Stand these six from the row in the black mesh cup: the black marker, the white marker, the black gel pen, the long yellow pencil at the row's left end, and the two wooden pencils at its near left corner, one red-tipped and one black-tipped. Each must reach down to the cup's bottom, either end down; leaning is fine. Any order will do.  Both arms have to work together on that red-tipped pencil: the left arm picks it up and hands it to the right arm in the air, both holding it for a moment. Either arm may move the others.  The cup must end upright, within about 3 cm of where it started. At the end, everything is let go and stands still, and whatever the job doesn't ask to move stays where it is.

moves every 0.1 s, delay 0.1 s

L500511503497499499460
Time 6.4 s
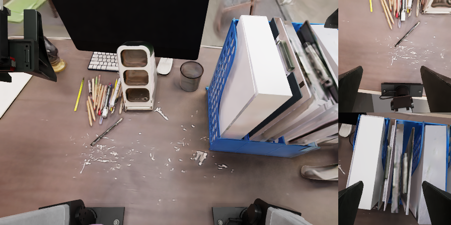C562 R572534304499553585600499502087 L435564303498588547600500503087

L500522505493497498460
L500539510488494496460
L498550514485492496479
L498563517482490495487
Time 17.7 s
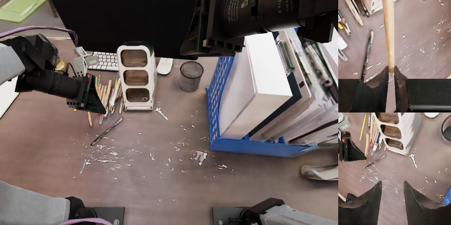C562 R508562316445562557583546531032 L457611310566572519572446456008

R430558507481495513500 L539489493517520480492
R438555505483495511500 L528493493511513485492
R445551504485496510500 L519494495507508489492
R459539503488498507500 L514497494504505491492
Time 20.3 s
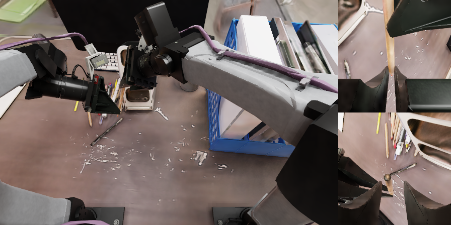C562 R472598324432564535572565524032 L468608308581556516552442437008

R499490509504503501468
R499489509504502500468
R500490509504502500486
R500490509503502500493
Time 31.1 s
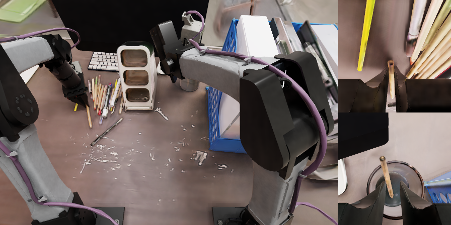C562 R527613361546548575587491452020 L423639329499600502593500538008

R500497501 L498460514507501502492
R500497501 L497459520509501502492
R500497500 L497460520510501502492
R499497500 L498465520510501502492
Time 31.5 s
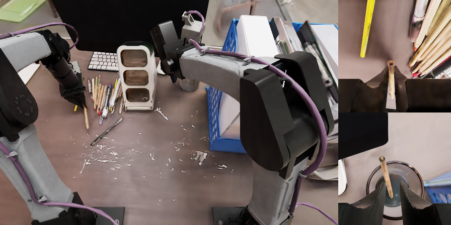C562 R527613361546548574587491452020 L423635327500600497593501538008

R499497500 L498470519510500502492
R500497500 L498472518510500502492
R499497500 L498473518510500502492
R500497500 L498473518510500502492
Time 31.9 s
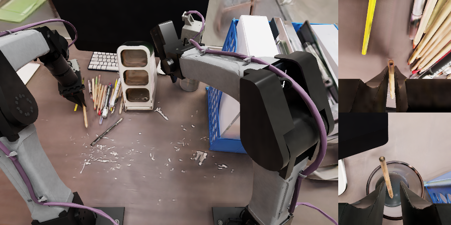C562 R527613361546548574587491452020 L423634328500600497593501537008

R499497500 L498473518510500502492
R500497500 L499475515509500502492
R500498500 L500480510507500501492
R500498500 L501488505504500500492
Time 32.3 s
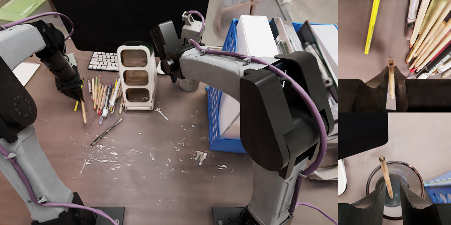C562 R527613361546548574587491452020 L422628332498600505593500537008

R499498500 L502496502
R500498500 L503501500
R500498501 L502502500
R500498500 L501502500
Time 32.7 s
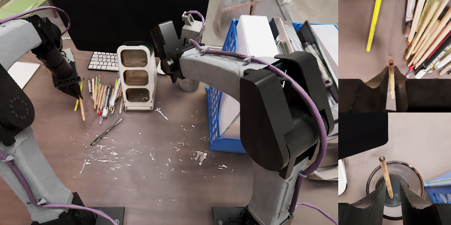C562 R527613361546548574587491452020 L422626332497600506593500537008

R500498500 L501502500
R500498500 L501502500
R500498500 L500502500
L500502500
L501503500
L501503499
L500503499
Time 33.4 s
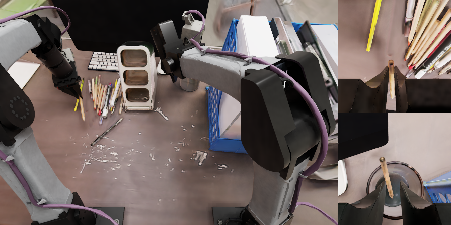C562 R527612361546548575587492452020 L422626332497600506593500537008

L500503499
R499495501 L511497498500502499492
R499490501 L522491497502505499492
R497483500 L538480495505509498492
R494477498 L553468491508512497492
R489470491 L565457492514515495492
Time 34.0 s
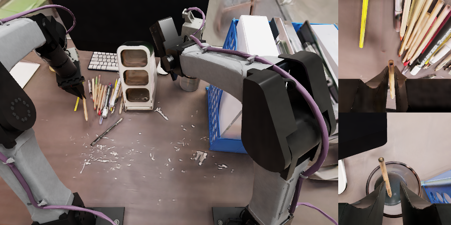C562 R528610360547549574587490452020 L428624331498600507595499533008

R483465484502498501500 L571452493518517494492
R481450477503494502500 L575454493520518493492
R480438472504490502500 L578458493520519493492
R487426469504486503500 L578463497521519493492
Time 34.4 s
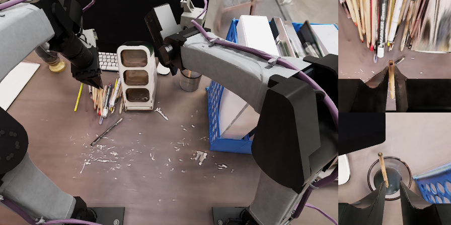C562 R525596353543550575589490456020 L454605332507594532599489509008

R493422467503482502500 L578467501522519492492
R502426465502479502500 L577471507523518492492
R506432463501477501500 L575474511523517493492
R513440460501474501500 L574477516524515494492
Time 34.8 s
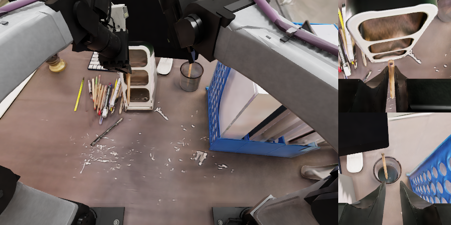C562 R526571342529547584595496469020 L477593337522581555598483487008

R517446459501471501500 L571479518524513495492
R527455459503471500500 L567481522526509496492
R529466458503470499500 L563484526527506496492
R525482465503473497500 L560495530524502498492
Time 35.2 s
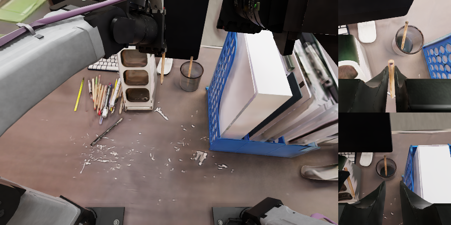C562 R537546327506538592600504492020 L505579347541552575591481463008

R518491472502476495500 L558509534521500500492
R507503483500480494500 L548526536515498502492
R502510491498484495500 L539527537512497502492
R495516499496488496500 L524520531508496503492
